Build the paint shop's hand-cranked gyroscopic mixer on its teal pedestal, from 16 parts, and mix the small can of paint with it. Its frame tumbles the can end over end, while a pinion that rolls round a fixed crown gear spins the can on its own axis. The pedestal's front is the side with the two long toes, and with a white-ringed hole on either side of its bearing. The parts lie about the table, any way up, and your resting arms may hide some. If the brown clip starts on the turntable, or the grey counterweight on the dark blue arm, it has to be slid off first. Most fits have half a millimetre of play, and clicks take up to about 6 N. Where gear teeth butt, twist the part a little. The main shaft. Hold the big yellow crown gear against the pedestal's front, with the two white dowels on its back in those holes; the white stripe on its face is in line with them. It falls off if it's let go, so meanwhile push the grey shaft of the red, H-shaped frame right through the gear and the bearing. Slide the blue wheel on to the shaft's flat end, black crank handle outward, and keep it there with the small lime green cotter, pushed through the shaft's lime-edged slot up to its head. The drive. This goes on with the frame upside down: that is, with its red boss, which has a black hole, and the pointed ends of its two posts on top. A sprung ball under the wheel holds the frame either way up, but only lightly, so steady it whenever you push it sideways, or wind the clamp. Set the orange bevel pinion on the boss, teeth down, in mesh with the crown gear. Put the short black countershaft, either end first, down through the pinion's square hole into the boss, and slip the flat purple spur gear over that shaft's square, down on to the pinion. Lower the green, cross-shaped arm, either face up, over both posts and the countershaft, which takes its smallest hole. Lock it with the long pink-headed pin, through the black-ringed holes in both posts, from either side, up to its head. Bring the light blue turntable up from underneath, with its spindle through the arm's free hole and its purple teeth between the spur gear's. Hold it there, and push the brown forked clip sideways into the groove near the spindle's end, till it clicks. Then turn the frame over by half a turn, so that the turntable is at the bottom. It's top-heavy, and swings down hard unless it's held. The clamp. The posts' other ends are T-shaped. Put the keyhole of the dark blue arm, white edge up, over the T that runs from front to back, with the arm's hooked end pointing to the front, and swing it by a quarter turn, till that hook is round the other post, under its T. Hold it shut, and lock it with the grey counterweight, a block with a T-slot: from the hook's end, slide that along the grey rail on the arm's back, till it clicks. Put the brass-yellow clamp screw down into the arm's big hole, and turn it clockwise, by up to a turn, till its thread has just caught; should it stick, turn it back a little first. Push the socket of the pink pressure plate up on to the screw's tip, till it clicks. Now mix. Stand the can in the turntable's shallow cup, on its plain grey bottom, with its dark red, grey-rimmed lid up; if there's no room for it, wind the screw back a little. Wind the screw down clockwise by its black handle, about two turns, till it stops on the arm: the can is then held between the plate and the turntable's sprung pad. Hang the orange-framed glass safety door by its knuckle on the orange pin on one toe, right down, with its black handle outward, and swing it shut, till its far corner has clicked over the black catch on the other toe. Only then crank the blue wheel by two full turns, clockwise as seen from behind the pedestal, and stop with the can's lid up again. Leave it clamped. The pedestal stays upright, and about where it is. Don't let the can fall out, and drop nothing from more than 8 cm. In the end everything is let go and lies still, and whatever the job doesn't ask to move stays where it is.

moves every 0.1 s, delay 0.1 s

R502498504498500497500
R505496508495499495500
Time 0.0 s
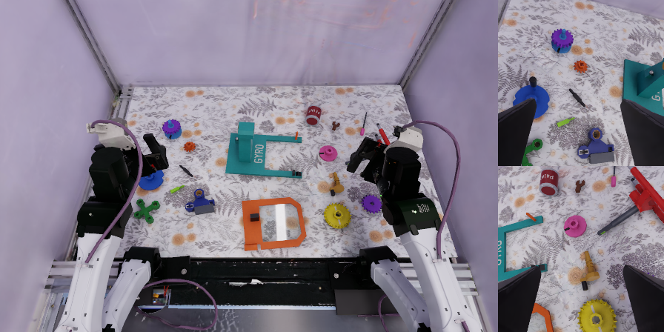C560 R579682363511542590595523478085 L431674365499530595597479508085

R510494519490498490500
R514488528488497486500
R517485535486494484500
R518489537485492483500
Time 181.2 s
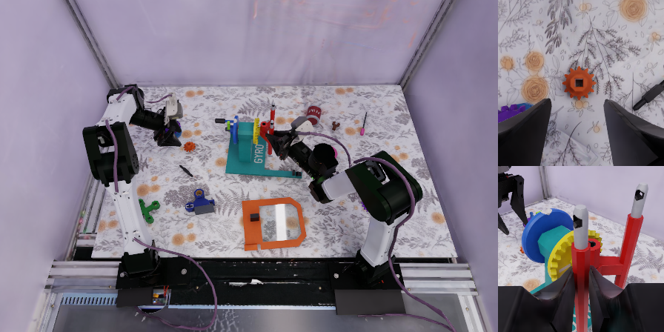C560 R513696396432485572572499569014 L439726412577562512512504401052

L515524499496501498500
L514524498496501498500
L513526496495500498500
L513527495494500497500
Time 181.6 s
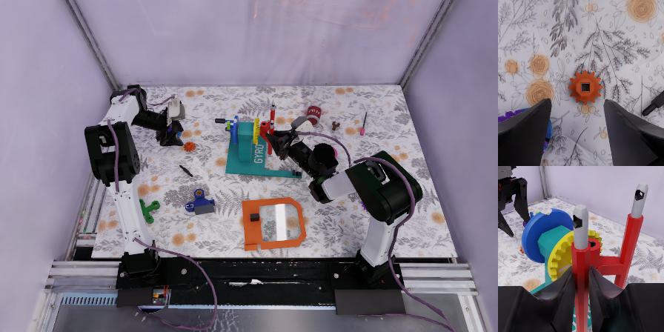C560 R513696396432485572572499569014 L440728413577562513511506401052

L513525496494501497500
L513524496495501498500
L514527495494501498500
L514527494493501497500
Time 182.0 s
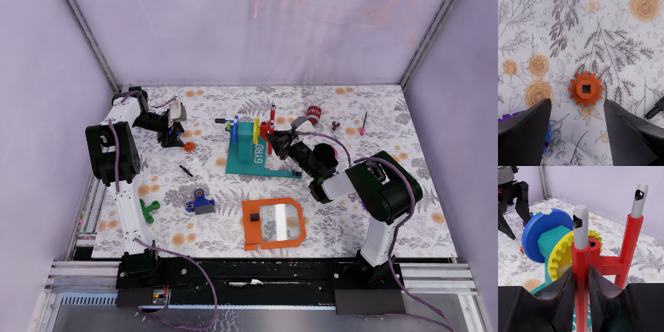C560 R513696396432485572572499569014 L441730414577562513512507401052

L512524494493501497500
L511523494493501497500
L510522493493500497500
L510520494493500497500
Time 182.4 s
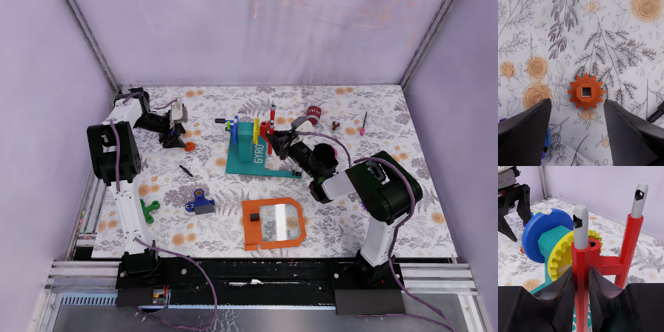C560 R513696396432485572572499569014 L441731414577562513511507401052

L510520493493501497500
L510518493494501498500
L508512494496501498500
L505503497
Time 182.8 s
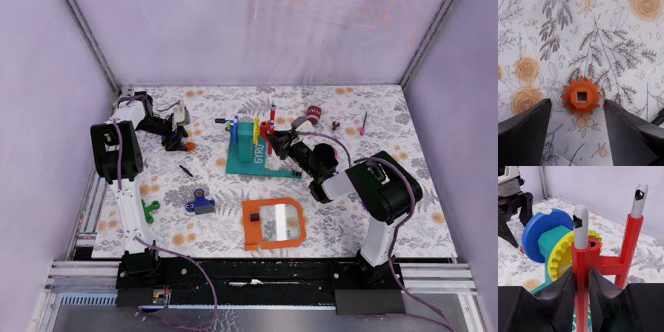C560 R513696396432485572572499569014 L443737412578562509511501401052

L502497501
L499496502
L499497502
L499497501
